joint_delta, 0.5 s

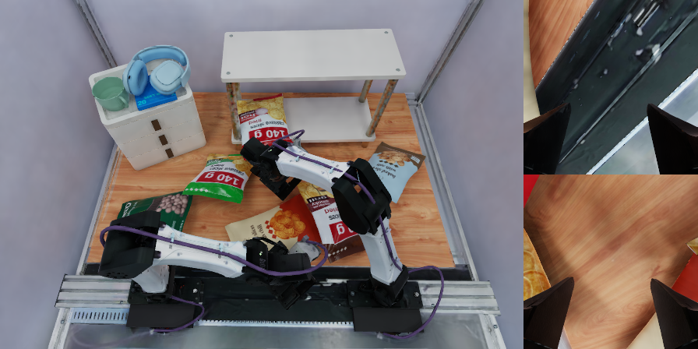R joints 48 122 95 -53 24 89, 328 4 58, 41 -15 -90, -65 -74 -18, 83. L joints -89 92 56 -32 -10 -36, 15 -23 63, 17 -37 -91, -77 -63 11, 83. Camera -166 13 953, 51 2 -86, 2 -100 -2

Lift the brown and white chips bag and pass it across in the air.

R512477419567504507500 L534459378597513518500
